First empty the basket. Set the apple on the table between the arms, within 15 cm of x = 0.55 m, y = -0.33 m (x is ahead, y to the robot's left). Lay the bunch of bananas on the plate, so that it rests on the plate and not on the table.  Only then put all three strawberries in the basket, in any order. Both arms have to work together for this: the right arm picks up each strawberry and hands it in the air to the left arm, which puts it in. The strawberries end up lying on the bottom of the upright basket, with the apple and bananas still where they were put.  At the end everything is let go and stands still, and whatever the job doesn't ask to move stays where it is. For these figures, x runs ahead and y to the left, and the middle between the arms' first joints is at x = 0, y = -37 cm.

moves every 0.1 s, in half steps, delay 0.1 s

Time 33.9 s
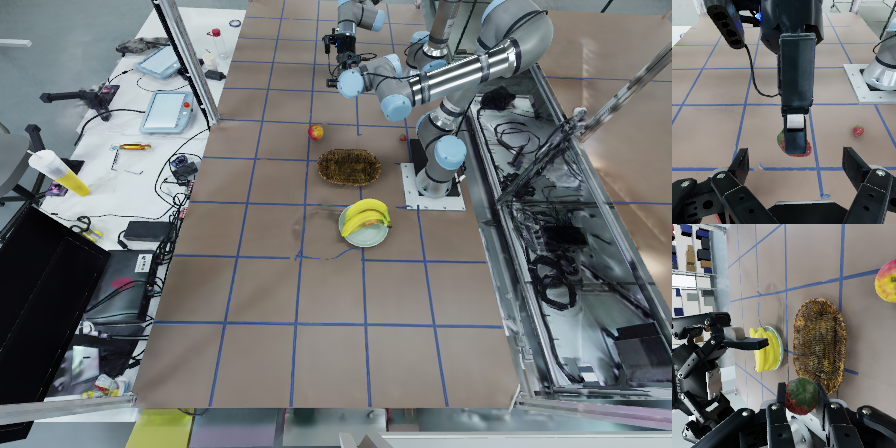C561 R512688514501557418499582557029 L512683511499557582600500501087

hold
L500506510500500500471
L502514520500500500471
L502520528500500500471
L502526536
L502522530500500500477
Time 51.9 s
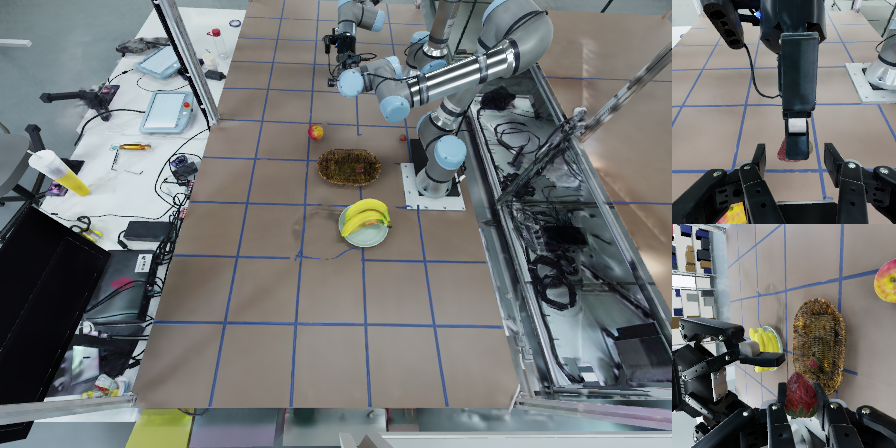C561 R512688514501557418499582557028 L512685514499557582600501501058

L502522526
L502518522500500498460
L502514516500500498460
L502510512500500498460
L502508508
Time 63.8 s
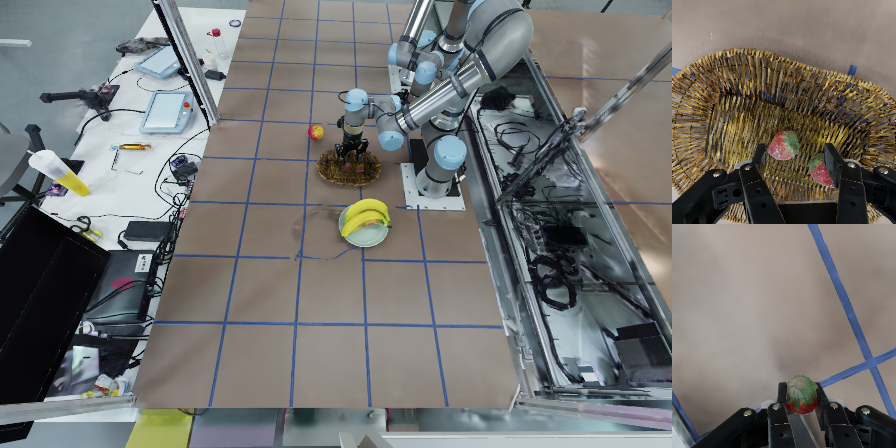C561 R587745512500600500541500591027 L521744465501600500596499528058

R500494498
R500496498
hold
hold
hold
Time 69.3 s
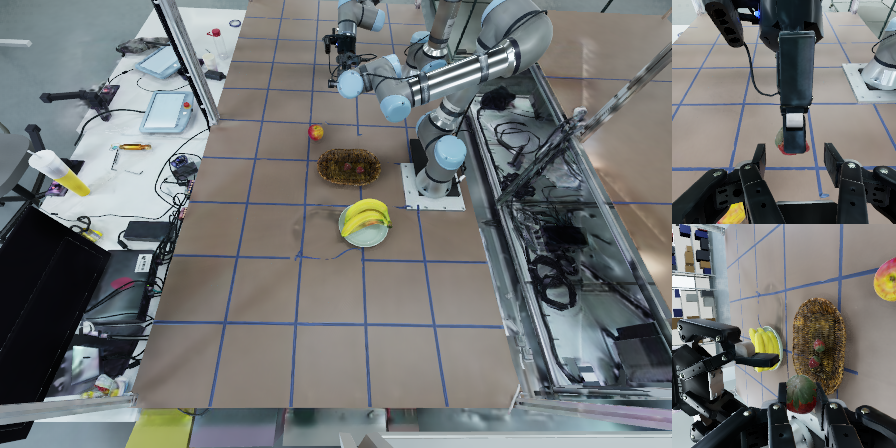C561 R512688514501557418500582557027 L513684512500557582600499501058

L498496498
hold
hold
hold
hold
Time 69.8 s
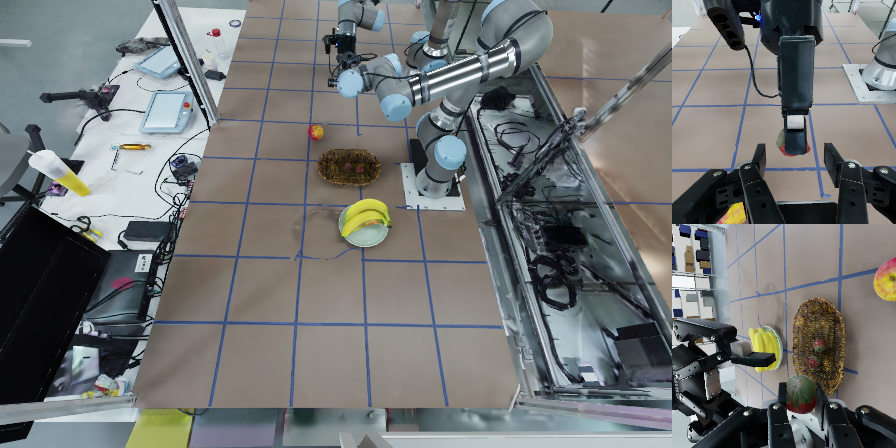C561 R512688514501557418500582557027 L512683511499557582600500501058

hold
L500508510
L502516520
L502524530
L504530536
L504526532
L504524530
L504520526
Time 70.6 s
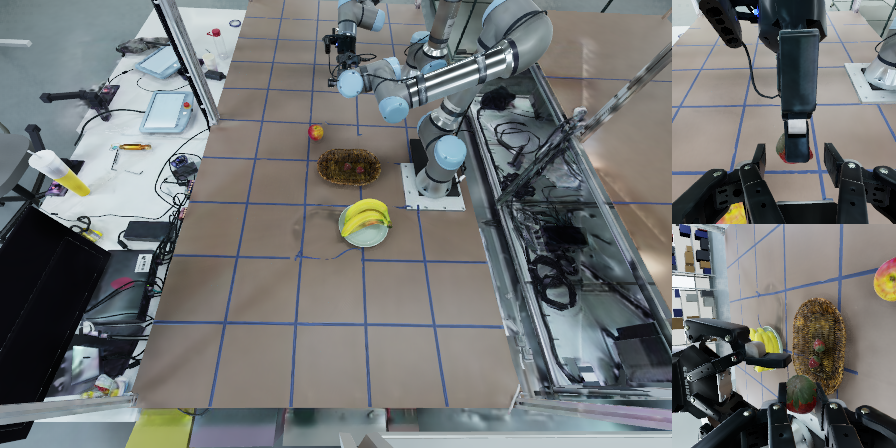C561 R512688514501557418500582557027 L512686515499557582600500501058

L502516522500500498460
L502512516500500498460
L502510512500500500460
L502508508
L502506508500500500460
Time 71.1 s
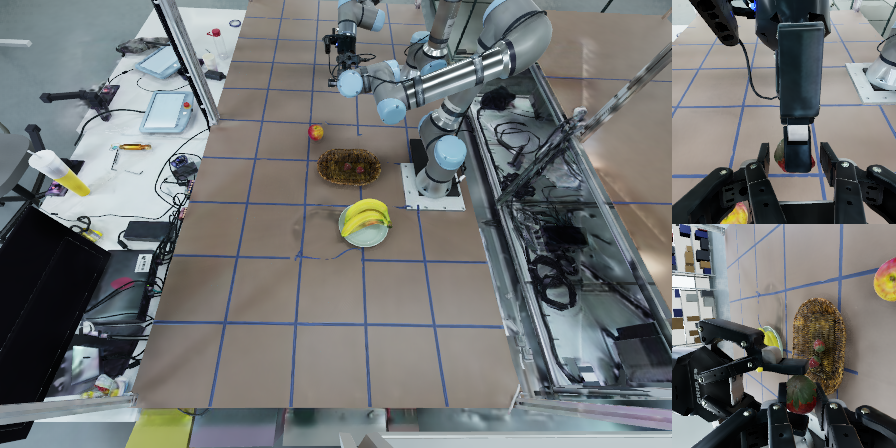C561 R512688514501557418500582557027 L512688518499557582600500501044

L504506508500500498464
R500498500500500500528 L504506508500500498467
R500498500500500500528 L504504506500500498467
R500496500500500500528 L504504506502500498467
R500494502500500502528 L504504506
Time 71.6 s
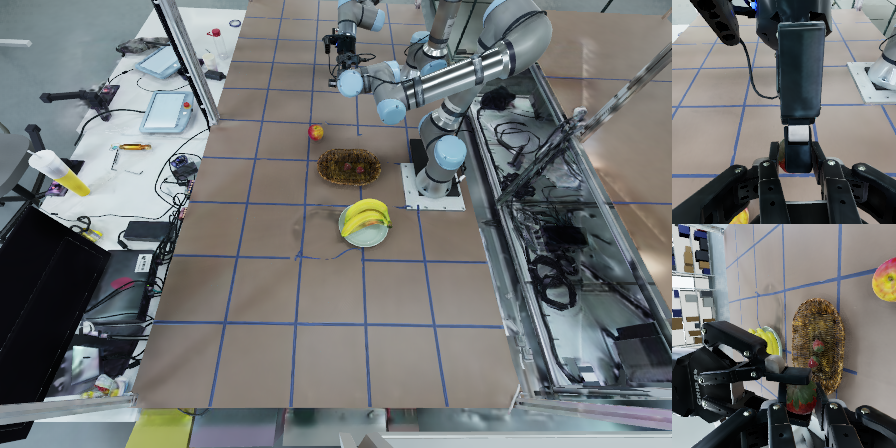C561 R512688514501558418500582558028 L512688518499558582600501501033

R500490508500500502526 L504504504
R500488516500500502508 L502504502
R500484522 L502502502
R500484524
R500484524
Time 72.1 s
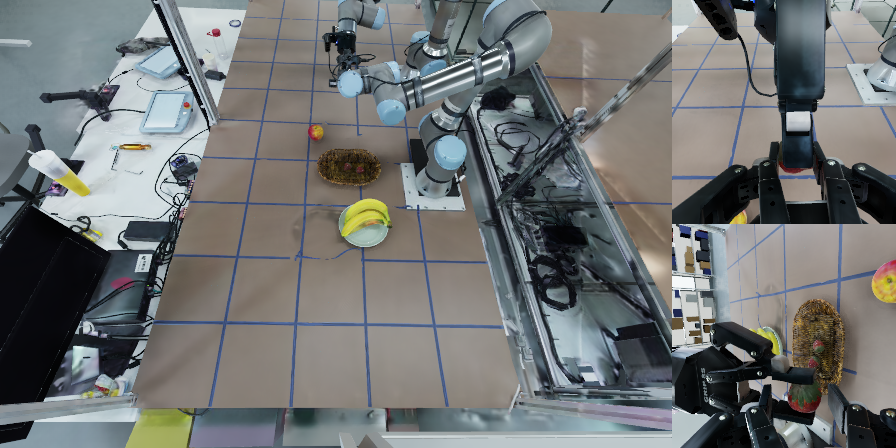C561 R512686516501557418499582557055 L512688519499557582600500501033

R500484522
R500486520
R500486518
R500482524 L500494490
R500478528 L500486480
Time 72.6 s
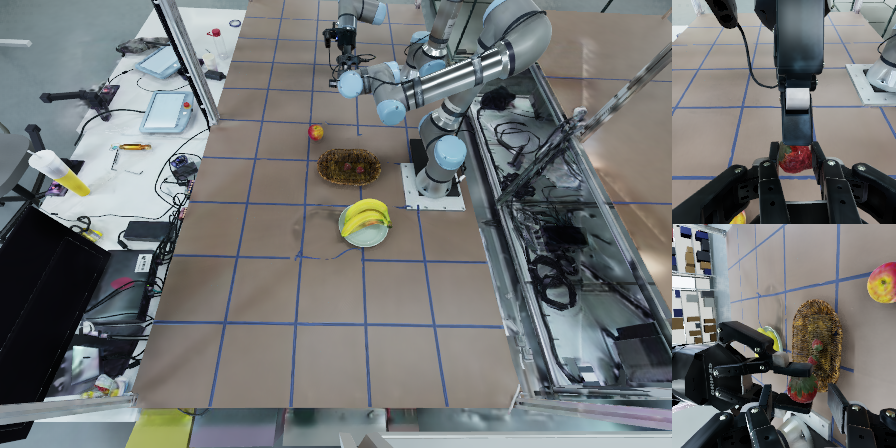C561 R512684518501557418499582557054 L513689519499557582600500501033

R500476534 L500480470
R500478532 L498478468
R500482524 L498482476
R500488514 L498488484
R500492508 L498492490
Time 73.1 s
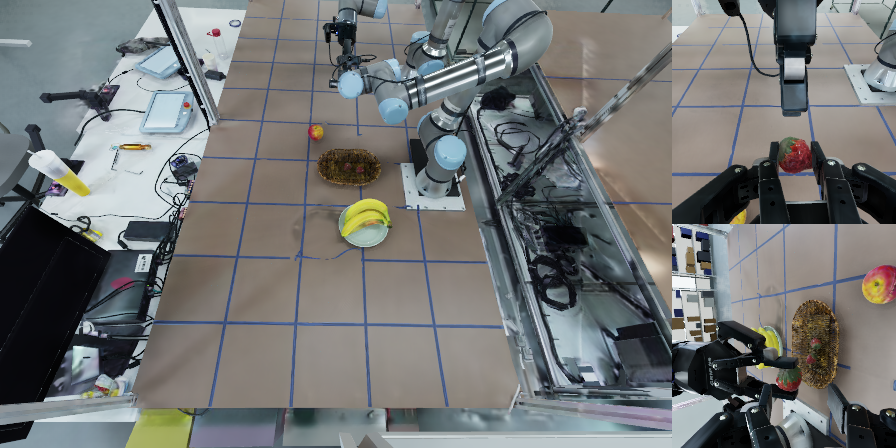C561 R512682523501557418499582557054 L513687515500557582600499501033

R500496504 L498494494
L498496496
L498496496
hold
hold
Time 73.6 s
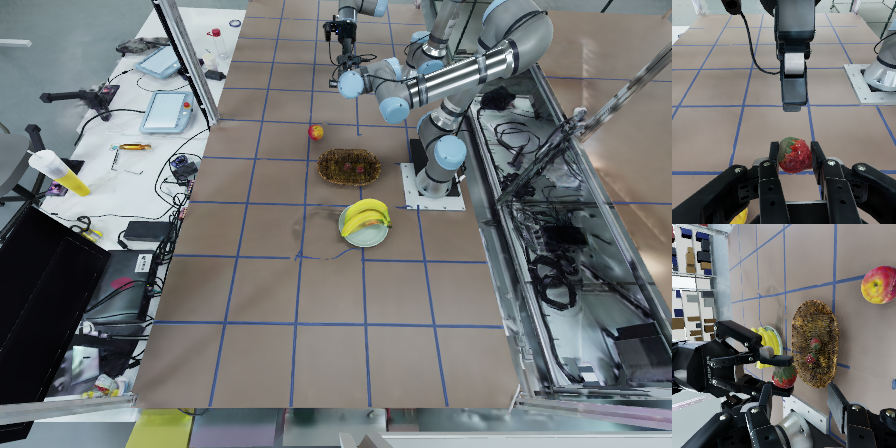C561 R512681523501557418499582557054 L513686515499557582600500501033

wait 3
L500510498496502502490
L500534486488506504490
L498570466476512508490
L497614442464518514490
L495654414450526519490
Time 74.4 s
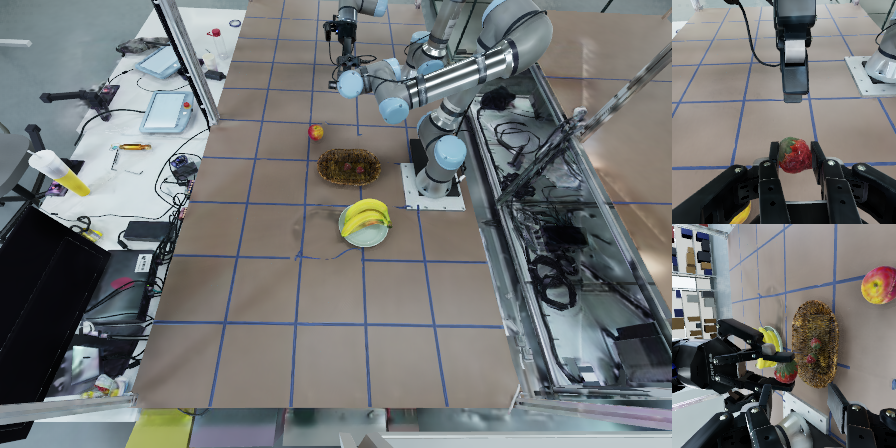C561 R512681524500557418499582557054 L512689512499561580600502499033

L493684386438532523490
L490702360428538523490
L488708338420540523490
L493658370436532517490
L492652358434532517490
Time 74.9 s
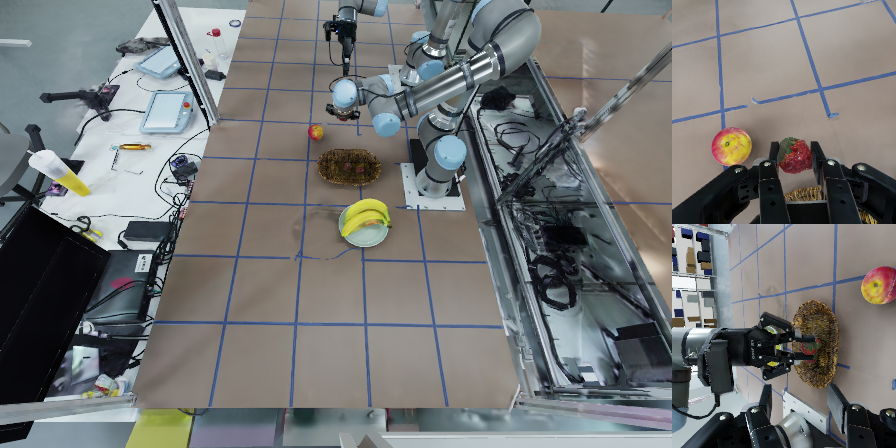C561 R512681523500557418499582557054 L511716495502583556598510481033

L492640350432532515490
L492636336428534515490
L494624332428534513490
L496604342434532509490
L498580366444526507490
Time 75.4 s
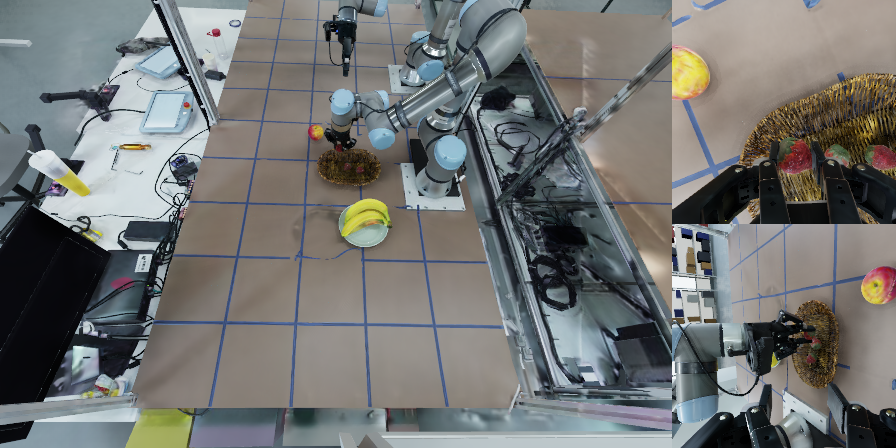C561 R512681523500557418499582557054 L509737471501598522592508461033

L501556400458520502490
L501536436472512502490
L502522464484506500490
L504512482492504500490
L504508494
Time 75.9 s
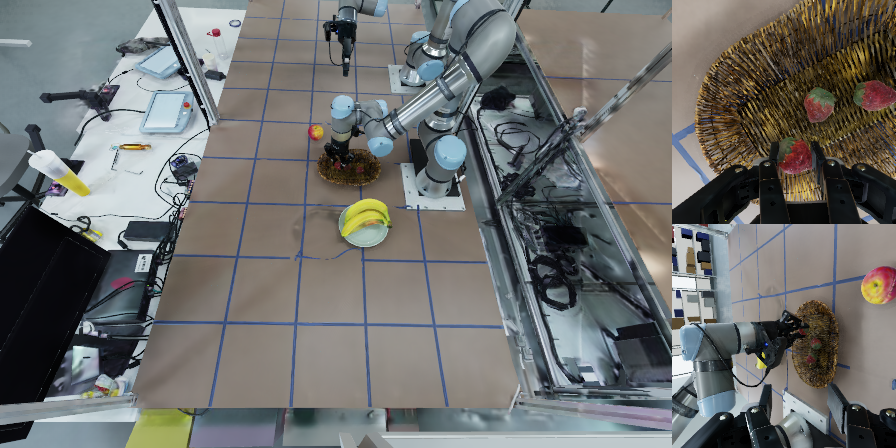C561 R512681523500557418499582557054 L509745457500600501588500452033

L504506498
L504504500
L502504502
hold
hold
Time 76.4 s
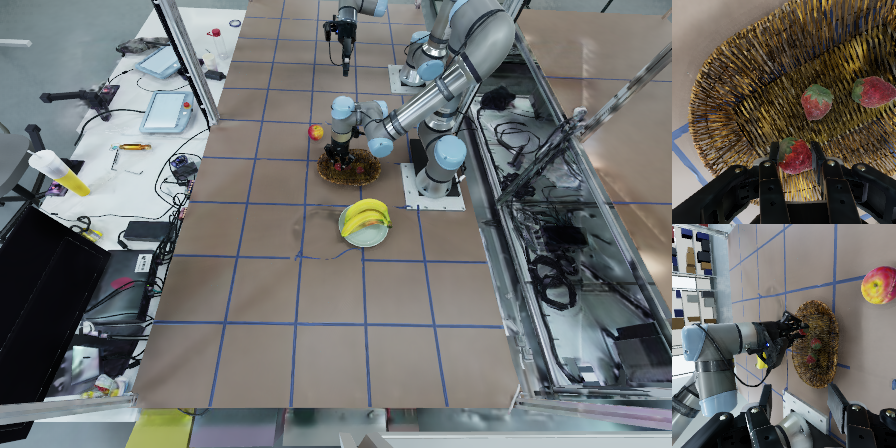C561 R512681523500557418499582557054 L509746456500600500587500451033

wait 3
L500510500
L500522500
L500534500
L500530500
L500530500
L500530500
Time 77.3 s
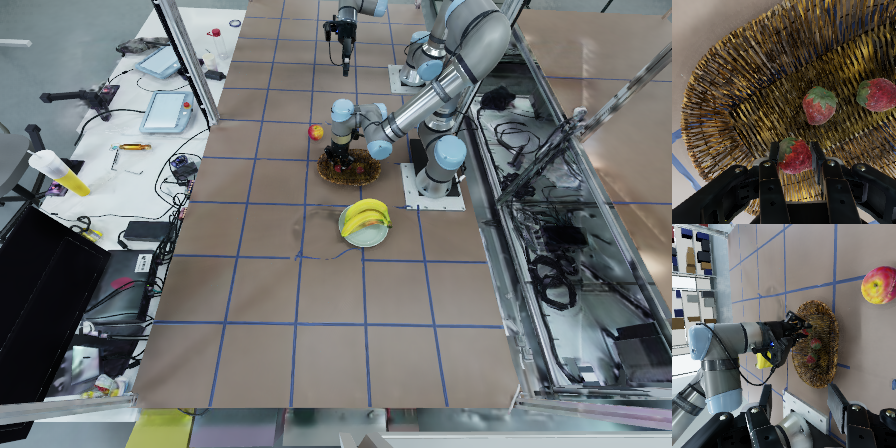C561 R512681523500557418499582557054 L509749457500600500587500451033

L500524500500500500525
L500518500500500500525
L500512500500500500525
L500506498500500500525
L500504498500500500525
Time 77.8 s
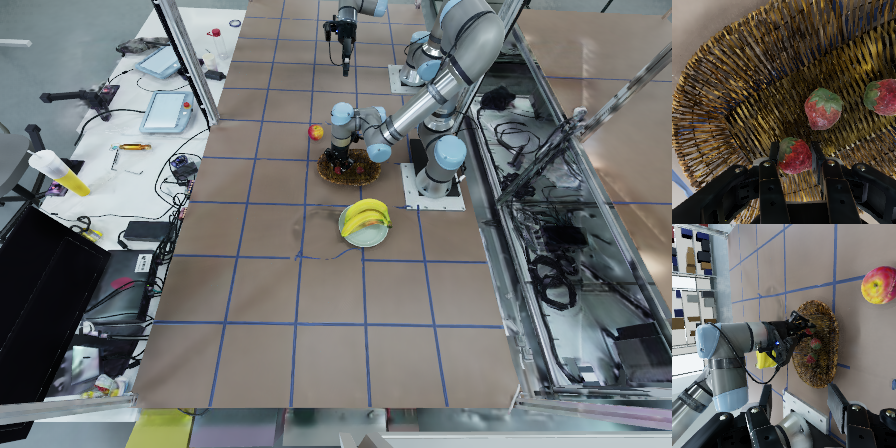C561 R512681523500557418499582557054 L509752457500600500587500451040

L500502498500500500511
R500492500500500500534 L500488498
R500484500500500500534 L500476500
R500476500500500500534 L500464500
R498468500500500500534 L498454500
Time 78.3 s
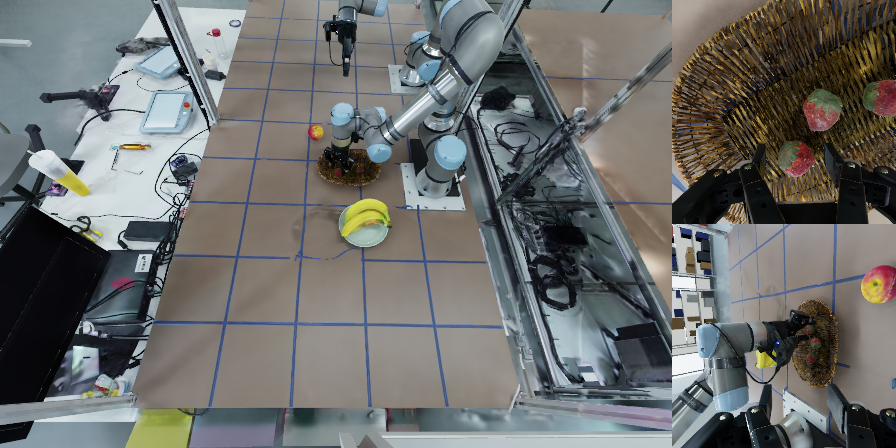C561 R512681524501557418499582557060 L509752457501600500587499451058

R498466500500500500523 L498450500
R498464500500500500507 L498448500
R500470500 L498456498
R500470500 L498454498500500500530
R500468500 L498454498500500500530
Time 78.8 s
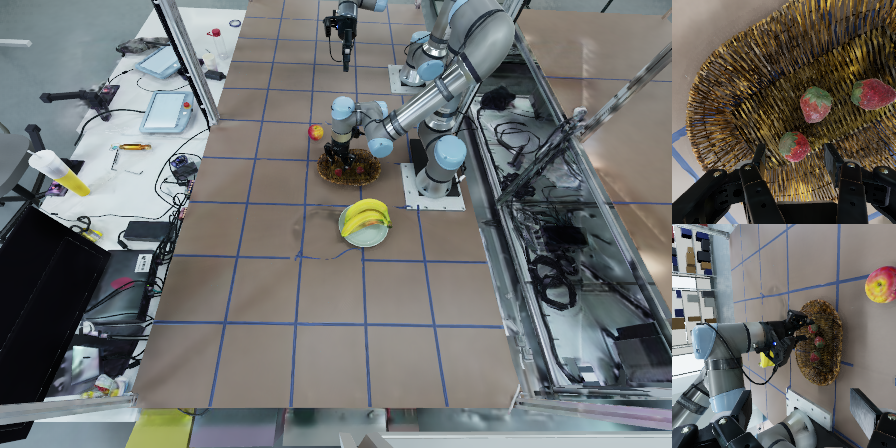C561 R512676524501558418500582558088 L509745457501600500587499451058

R498466500 L496450498500500500530
R498464500 L496448500500498502530
R498464500 L498446500500498502523
R500464500 L498446500500498502508
R500470500 L498454500
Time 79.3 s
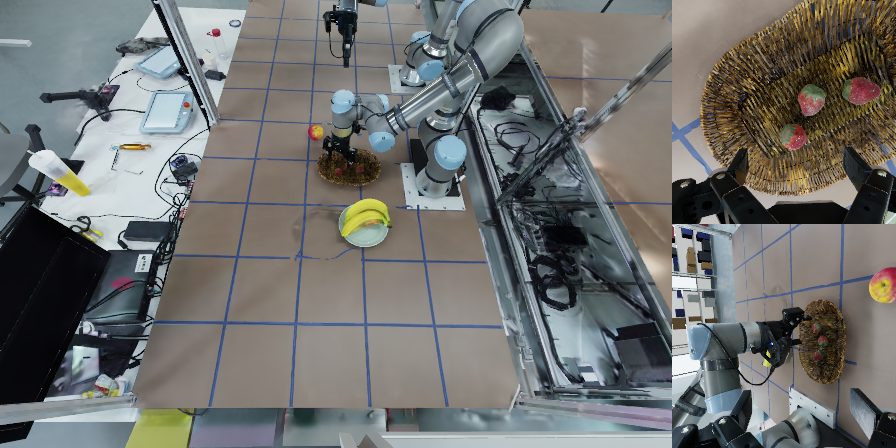C561 R512672524501558418500582558088 L509739456501600500587500451088

R500478500 L498466500
R500484500 L498478498
R498490500 L498486498
R498494500 L498492498
R498496498 L498494500
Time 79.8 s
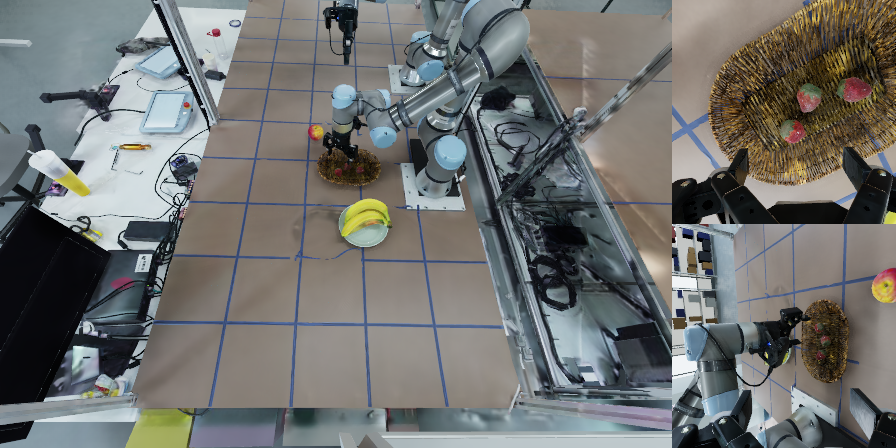C561 R512669524501558418500582558088 L509735456500600500587500451087

L498494500
L498496500
hold
hold
hold
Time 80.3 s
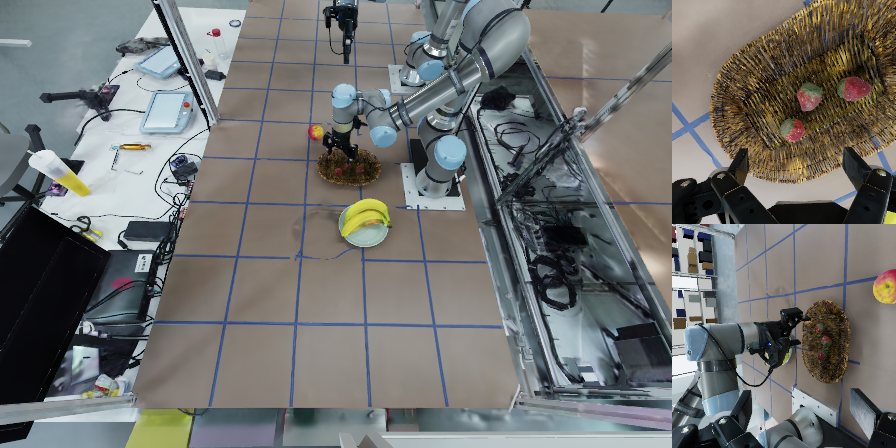C561 R512668523501557418499582557088 L509734456500600500587500451087

hold
hold
hold
hold
hold
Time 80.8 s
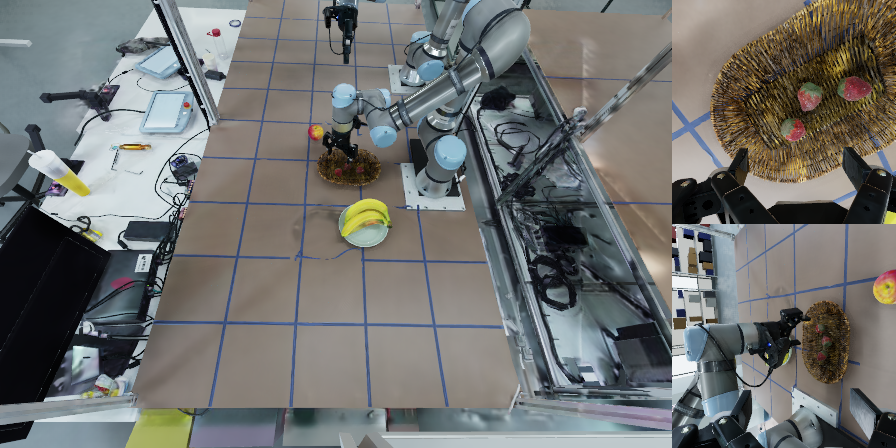C561 R512668523501557418499582557088 L509734456500600500587500451087

hold
hold
hold
hold
hold
